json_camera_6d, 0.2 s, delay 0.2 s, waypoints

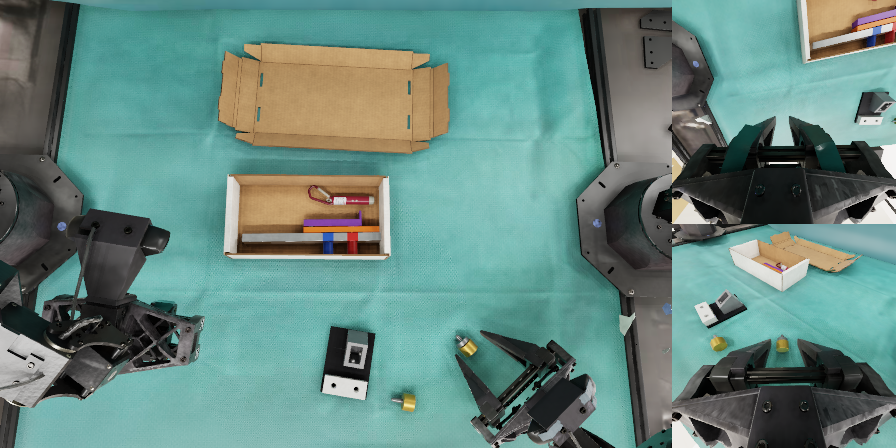R 194 175 641, -58 -55 60, 74 -66 12, 45. L -219 111 544, 0 3 100, 99 16 0, 21. Camera 684, 2 -20 -98
{"right": {"position": [0.194, 0.175, 0.641], "rotation": [-0.328, -0.517, -0.791, 0.745, -0.657, 0.120], "gripper": 0.045}, "left": {"position": [-0.219, 0.111, 0.544], "rotation": [0.157, -0.987, 0.027, 0.988, 0.157, -0.003], "gripper": 0.021}}

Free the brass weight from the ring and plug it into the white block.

{"right": {"position": [0.190, 0.177, 0.651], "rotation": [-0.329, -0.523, -0.786, 0.742, -0.659, 0.128], "gripper": 0.046}, "left": {"position": [-0.219, 0.110, 0.543], "rotation": [0.147, -0.989, 0.025, 0.989, 0.147, -0.003], "gripper": 0.020}}
